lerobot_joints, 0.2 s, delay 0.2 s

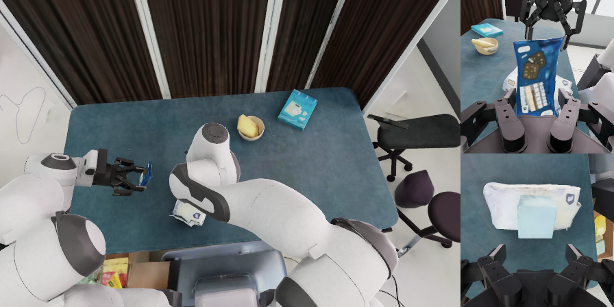R joints 17 -2 20 -135 22 142 82, 412 103 219, 2 29 -96, -96 27 6, 85. L joints 1 -1 30 -140 -52 98 91, 405 270 223, 8 -86 -50, -98 -16 11, 60. Camera 9 -22 1179, 46 -1 -89, 0 -100 1
{"right_j1.pos": 16.8, "right_j2.pos": -2.1, "right_j3.pos": 20.4, "right_j4.pos": -135.0, "right_j5.pos": 22.3, "right_j6.pos": 142.2, "right_j7.pos": 81.9, "right_grip.pos": 100, "left_j1.pos": 0.8, "left_j2.pos": -0.6, "left_j3.pos": 29.8, "left_j4.pos": -140.3, "left_j5.pos": -52.0, "left_j6.pos": 98.4, "left_j7.pos": 91.0, "left_grip.pos": 71}

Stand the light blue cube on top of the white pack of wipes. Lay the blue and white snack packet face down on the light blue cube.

{"right_j1.pos": 18.8, "right_j2.pos": -9.0, "right_j3.pos": 13.7, "right_j4.pos": -143.2, "right_j5.pos": 62.0, "right_j6.pos": 143.9, "right_j7.pos": 40.6, "right_grip.pos": 100, "left_j1.pos": 0.7, "left_j2.pos": 2.8, "left_j3.pos": 29.2, "left_j4.pos": -139.5, "left_j5.pos": -58.9, "left_j6.pos": 90.5, "left_j7.pos": 97.2, "left_grip.pos": 71}
